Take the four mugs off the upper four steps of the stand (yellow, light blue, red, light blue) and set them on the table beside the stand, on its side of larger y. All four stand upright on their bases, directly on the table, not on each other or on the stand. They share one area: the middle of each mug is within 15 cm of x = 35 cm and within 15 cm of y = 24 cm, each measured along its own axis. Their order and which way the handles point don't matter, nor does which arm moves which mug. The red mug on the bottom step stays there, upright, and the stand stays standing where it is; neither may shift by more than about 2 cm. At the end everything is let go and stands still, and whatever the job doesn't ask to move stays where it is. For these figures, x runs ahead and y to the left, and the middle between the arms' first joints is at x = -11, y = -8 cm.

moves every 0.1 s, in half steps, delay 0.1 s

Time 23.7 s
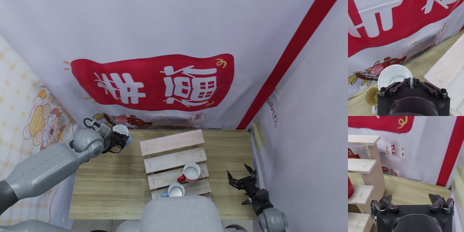C566 R576800316472558576594499535090e598733164 L450767341529586541583499444007e375662253

L486558525498490499494e537474546
L477574523496488502494
L485550514497490500494
L494550513497492500494
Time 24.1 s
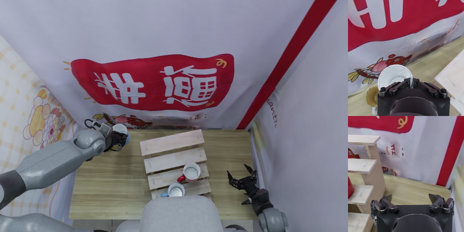C566 R576800316472558576594499535090e598733164 L447777346526586543586498450007e380661261

L498562520498492499494e521512555
L499576523497490500494e520524563
L495552512497492500494
L502550513498494499494
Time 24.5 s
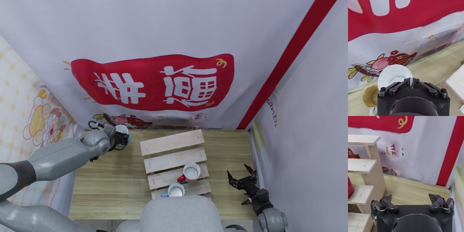C566 R576800316472558576594499535090e598733164 L446789350524587544589498455007e383665270

L504558522500492500494
L501576520497490500494
L502550513498494499494
L501550514498494499494e502540531
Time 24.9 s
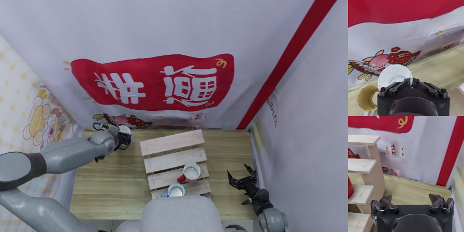C566 R576800316472558576594499535090e598733164 L446800354522587545591498460007e385671279

L501560523500492500494e505550539
L501574523498490499494
L502550513498492499494
L501548514500492500494
